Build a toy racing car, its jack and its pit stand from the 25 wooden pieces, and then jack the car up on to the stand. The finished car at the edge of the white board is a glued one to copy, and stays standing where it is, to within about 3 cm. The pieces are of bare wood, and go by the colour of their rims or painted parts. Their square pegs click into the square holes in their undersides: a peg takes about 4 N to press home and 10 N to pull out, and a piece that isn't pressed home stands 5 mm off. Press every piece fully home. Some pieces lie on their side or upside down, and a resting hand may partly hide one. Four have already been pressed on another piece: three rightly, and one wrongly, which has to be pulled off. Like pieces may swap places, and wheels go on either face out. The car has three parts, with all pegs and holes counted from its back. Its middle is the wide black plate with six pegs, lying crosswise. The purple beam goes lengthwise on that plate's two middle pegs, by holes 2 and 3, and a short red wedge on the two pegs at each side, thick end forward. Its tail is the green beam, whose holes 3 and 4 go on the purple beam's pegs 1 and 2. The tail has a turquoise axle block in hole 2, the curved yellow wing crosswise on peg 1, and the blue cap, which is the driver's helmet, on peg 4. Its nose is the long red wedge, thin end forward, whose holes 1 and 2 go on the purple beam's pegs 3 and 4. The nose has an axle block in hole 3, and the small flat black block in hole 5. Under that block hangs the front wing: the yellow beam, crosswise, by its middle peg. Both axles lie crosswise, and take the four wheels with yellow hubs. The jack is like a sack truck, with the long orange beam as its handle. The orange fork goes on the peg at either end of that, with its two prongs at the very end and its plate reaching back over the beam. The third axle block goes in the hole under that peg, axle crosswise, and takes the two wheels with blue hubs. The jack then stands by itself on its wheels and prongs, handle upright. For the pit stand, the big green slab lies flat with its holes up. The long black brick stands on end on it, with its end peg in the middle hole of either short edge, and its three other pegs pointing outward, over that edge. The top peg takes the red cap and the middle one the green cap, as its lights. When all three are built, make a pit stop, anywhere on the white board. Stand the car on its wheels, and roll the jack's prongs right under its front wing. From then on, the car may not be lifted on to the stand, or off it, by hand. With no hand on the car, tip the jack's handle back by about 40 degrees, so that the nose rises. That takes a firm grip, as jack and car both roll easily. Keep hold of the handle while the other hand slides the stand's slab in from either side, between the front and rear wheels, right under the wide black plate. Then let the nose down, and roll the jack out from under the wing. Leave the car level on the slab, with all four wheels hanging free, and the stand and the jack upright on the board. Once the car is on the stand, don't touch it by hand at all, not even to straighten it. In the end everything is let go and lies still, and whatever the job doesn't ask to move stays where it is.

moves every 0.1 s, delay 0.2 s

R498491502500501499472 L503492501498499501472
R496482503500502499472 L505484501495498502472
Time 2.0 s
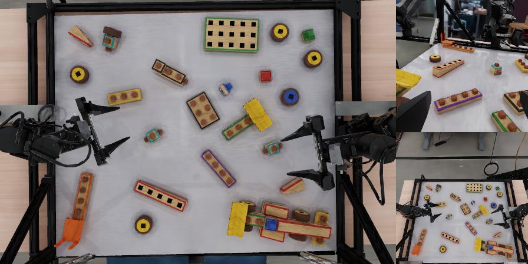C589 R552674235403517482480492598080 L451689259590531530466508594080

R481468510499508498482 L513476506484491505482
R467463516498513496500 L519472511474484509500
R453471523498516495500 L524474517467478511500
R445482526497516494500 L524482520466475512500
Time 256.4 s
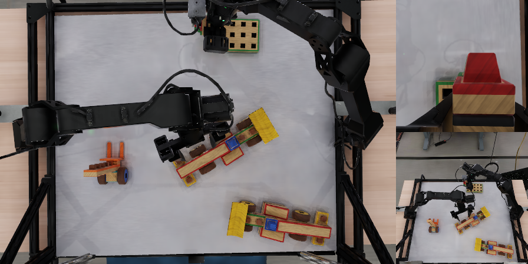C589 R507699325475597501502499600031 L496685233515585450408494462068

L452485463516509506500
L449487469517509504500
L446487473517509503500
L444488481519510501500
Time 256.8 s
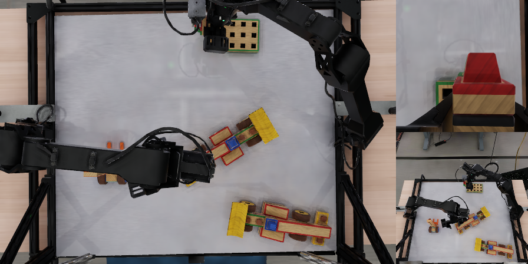C589 R507699325475597501502499600031 L478679217501595468404492472053

L442489486520511500500
L440492495521512498500
L439494503522513496500
L450499515521512496500
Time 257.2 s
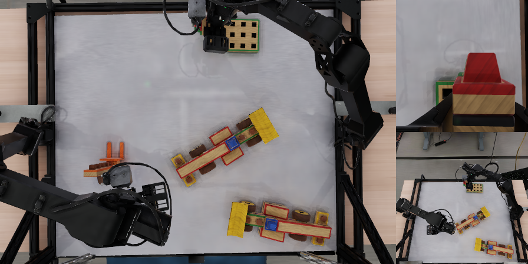C589 R507699325475597501502499600031 L454675209498600494401497486053

L462502522519510497500
L479505521513506500500
L491505518508503501500
L498503510503501501500
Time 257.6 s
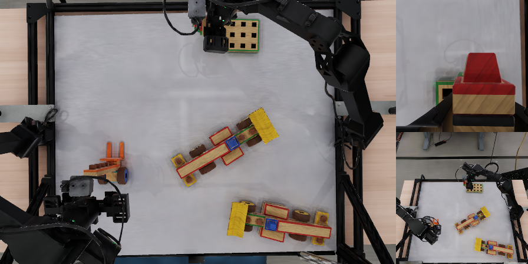C589 R507699325475597501502499600031 L438675216502598521400502500053

L499500503
hold
hold
hold
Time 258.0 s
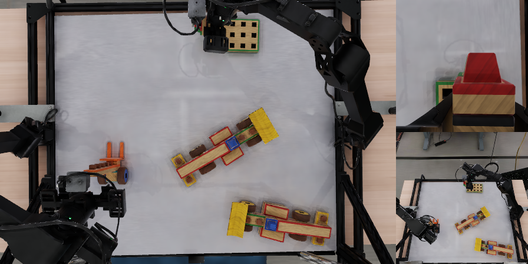C589 R507699325475597501502499600031 L437676218501597523400501501053

L501503506
L501506512
L501510518
L501512521
L500510518
L500507513
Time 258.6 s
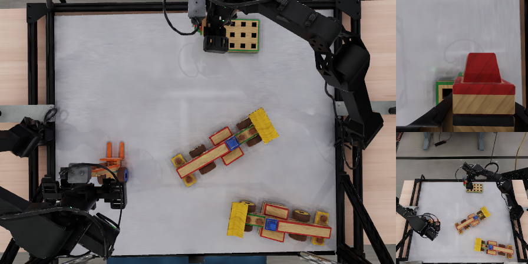C589 R507699325475597501502499600031 L437679225501597523400501501053

L500503506500500500460
L500501502500499500460
L500500500500500500460
L500500499500500500470
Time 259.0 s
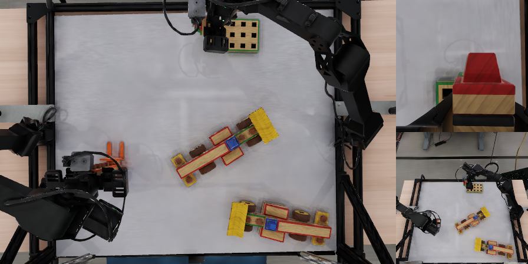C589 R507699325475597501502499600031 L437681228501597523400501501031

L500500500500500500470
L501500500500500500470
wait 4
R500491499 L500491499499501498490
R500482498500501500490 L500481498498502497490
R492476486499512499490 L514475490496516497490
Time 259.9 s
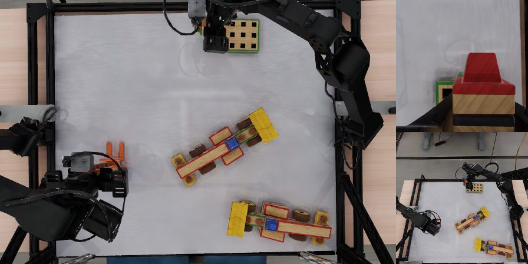C589 R507699325475597501502500600031 L438680228502598522400502501031

R485474473497523497490 L527473482496530497490
R481482463497531497490 L538481476498541498490
R481489460497533498490 L542490474501544499490
R482497460499533499490 L544500475503544500490
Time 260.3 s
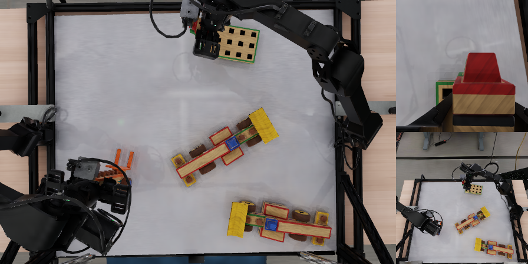C589 R503690315481598505527501596031 L447670222512598516406506534031

R483498460500534500490 L545505476504544500490
R484502460500534503490 L536516481504534500490
R484504460501533504490 L526524486503525500490
R488515468501526504490 L512524493502512500490
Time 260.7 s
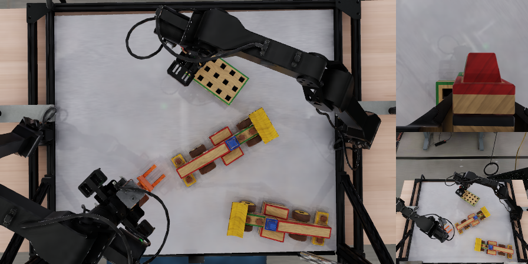C589 R496690299487598515568498573031 L464673213519598511442502581031

R491521477502519504490 L504518498501504500490
R496521489501510502490 L500509500
R497515496500504501490 L500503500
R499506500
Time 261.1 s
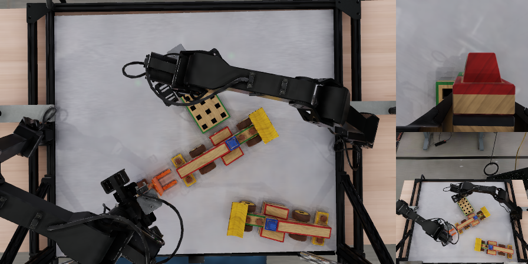C589 R493698289489597522586499551031 L467681212520597511450501587031

hold
hold
hold
L507499505
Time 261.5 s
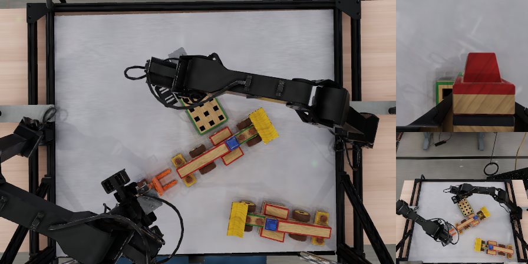C589 R493699289488597521587499550031 L467681212520597511450501587031

L516500509
L522500512500500499490
L523500512
L521499512
L518499510
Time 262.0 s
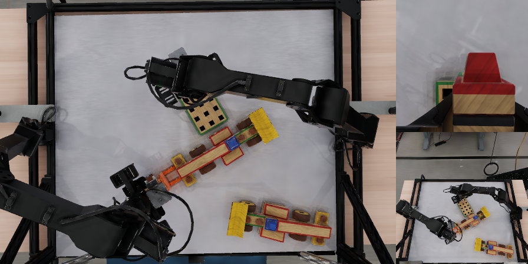C589 R493699289488597521586499550031 L474681216521597511450501587031

L513500507
L510499504
L502499501502500496490
L496498497503500493490
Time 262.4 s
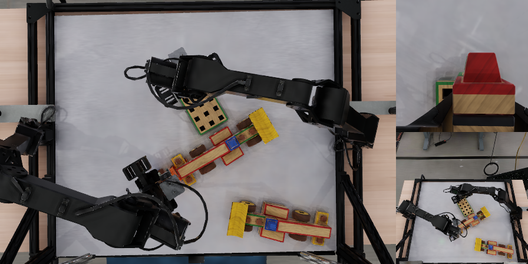C589 R493699289488597521586499550031 L480681219520597511450501586031

L492498495505501492490
L491498495505500492490
L487499493507500486490
L483499491510500482490
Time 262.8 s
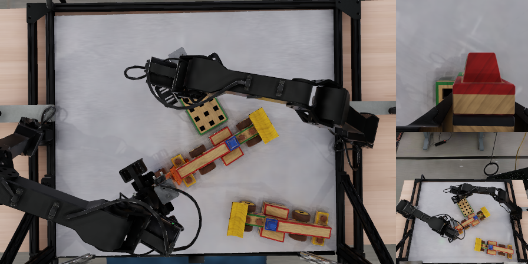C589 R493699289488597521586499550031 L477680218530594517451500587031

L482500490511500479490
L484502491511499479490
L486504492512499479490
L488506493512500479490
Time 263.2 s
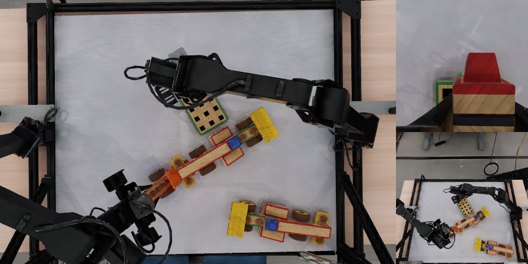C589 R493699289488597521586499550031 L471680214553579530451500587031

L491506495510500482490
L494505496507500486490
L497503498503500493490
hold
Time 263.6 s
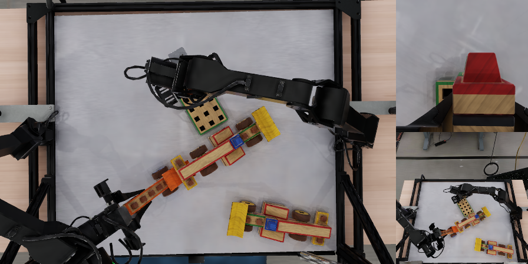C589 R493699289488597521586499550031 L467682211571559540451500587031

hold
hold
hold
hold
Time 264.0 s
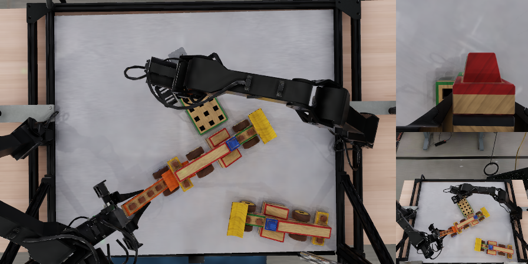C589 R493699289488597521586499550031 L466683211572557540451500587031

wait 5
R501500494
R501500489
R501501485
R501502484
R503501483
R504501483
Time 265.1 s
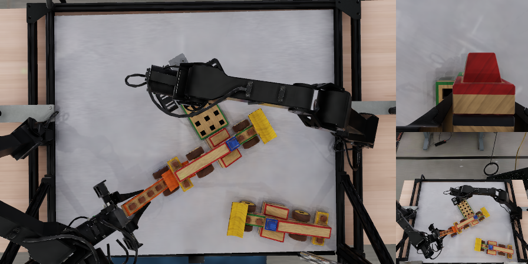C589 R493699284488597521586499551031 L466683211572557540451500587031

R509501479
R513502475
R515502473
R514501473
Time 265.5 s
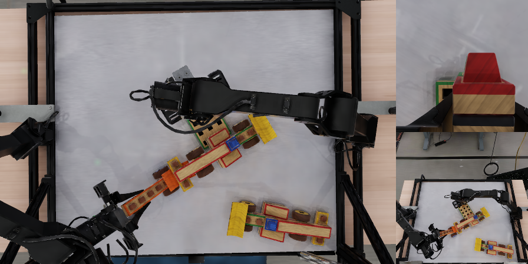C589 R497699276488597522586499551031 L466683211572557540451500587031

R515502473499500500490
R515502473
R512502479
R509502485
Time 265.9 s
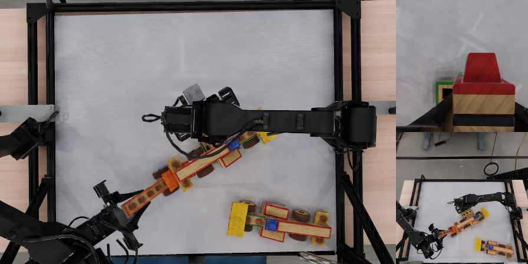C589 R503699265488597521586499551031 L466683211572557540451500587032

R504502492
R502501498
hold
hold
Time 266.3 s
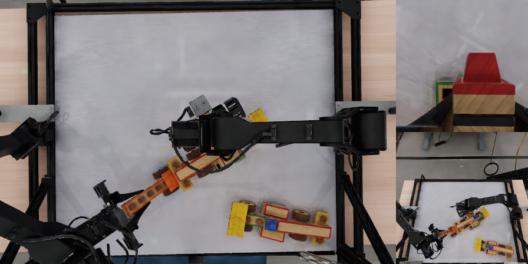C589 R505699261488597521586500551031 L466683211572557540451500587032

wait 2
R500500500500500500515
R500500500500500500515
R502490498500500500514
R504481496
R504472493
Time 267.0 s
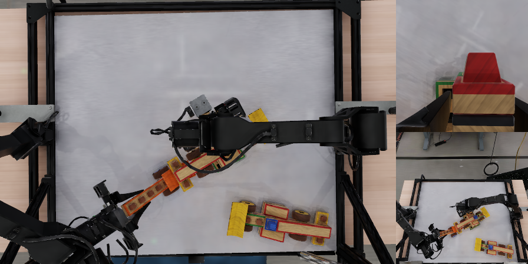C589 R505699261488597521586500551044 L466683211572557540451500587032

R505470492
R506466492500499501500 L502498500497500506490
R508463492499499502500 L504495502494500511490
R521457492498493509500 L506493503491500515490
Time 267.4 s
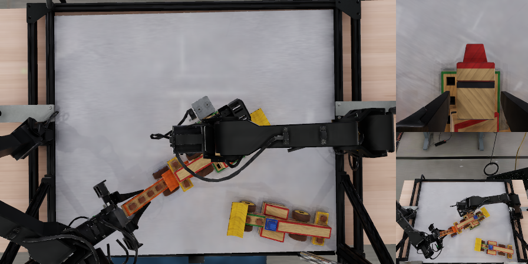C589 R507688259487597522586500551045 L467683211571558540451500587032

R533451493498489515500 L507495504490500518490
R546457493499484522500 L508496504491500516490
R553465494500481525500 L508497504493501513490
R558483493503479529500 L507498504494501511490
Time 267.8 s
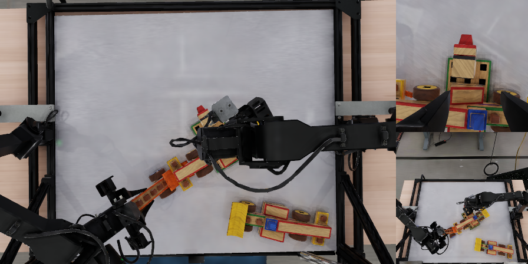C589 R519668256467593516577517561045 L470680213555578530450501587032

R560493491506478531500 L507498504494500511490
R551503491508481529500 L507500504495500510490
R541507492509483527500 L508500504495500510490
R524500494507489518500 L509500505494500510490
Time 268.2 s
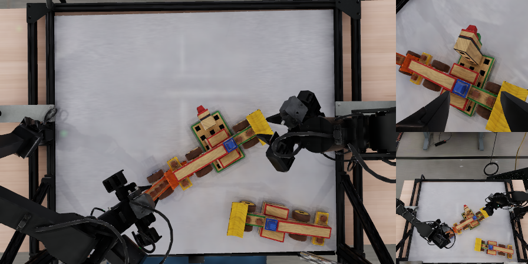C589 R541663253430571504544539581045 L472680215542587523450501587032

R512490497505494510500 L509500505494500510490
R504489499502498504500 L510501505495501510490
R502497500 L510502505495501510490
L507501504495500509490
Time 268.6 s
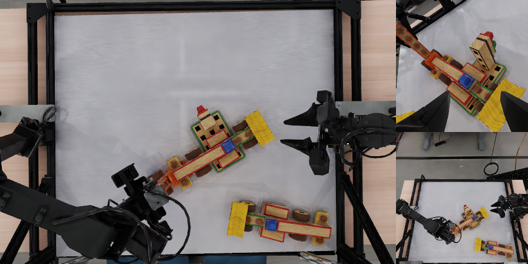C589 R547661252418557499528541587045 L476680217530594516450501587032

L505501503496500508490
L496501498498500504490
L489500494
L481501489
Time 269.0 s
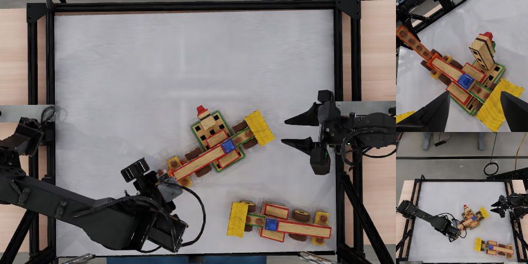C589 R548661252418557499528541587045 L478681218520597511450501587032

L477501488
L475501487
L475501486
L479500488
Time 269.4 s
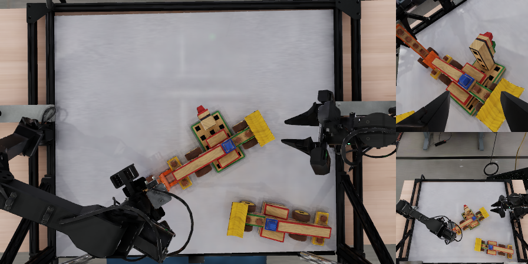C589 R548661252418557499527541587045 L470681213520597510450501587032

L483500491
L491500496
L497501499
hold
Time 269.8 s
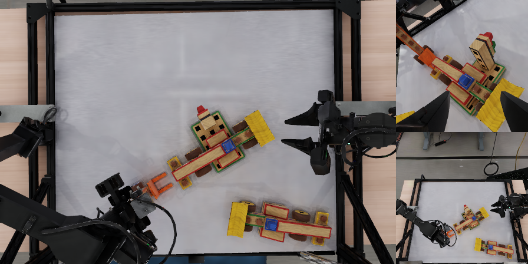C589 R548661252418557499527541587045 L463681209520597510450501587032

hold
L500500501500500500517
L500500499500500500517
L492495495500500500515
L485490491
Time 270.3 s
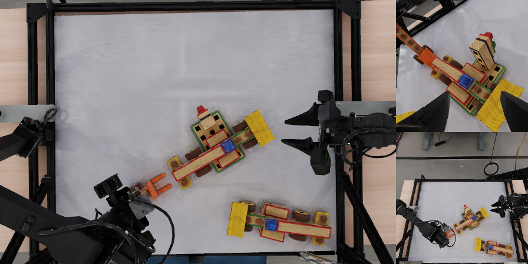C589 R548661252418557499527541587045 L463681209520597510450501587045

L478486488
L475484488500501499500
L473477499494515492500
L471472510489528486500
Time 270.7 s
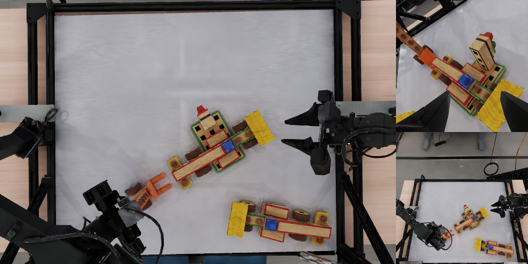C589 R548660251418557499527541587045 L455676204521597510451501587047

L475476520489537478500
L478483523491539473500
L483490524496537468500
L485494522500535465500
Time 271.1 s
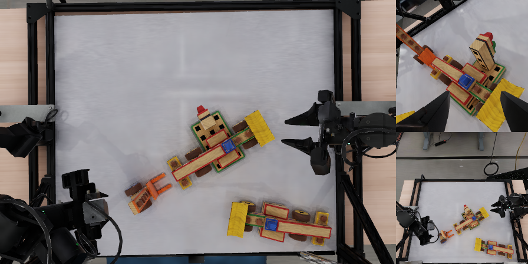C589 R548660251418557499527541587045 L444667211545588483497521598047

L487495516503528467500
L490493513505523469500
L494488507504514478500
L497486505503508486500
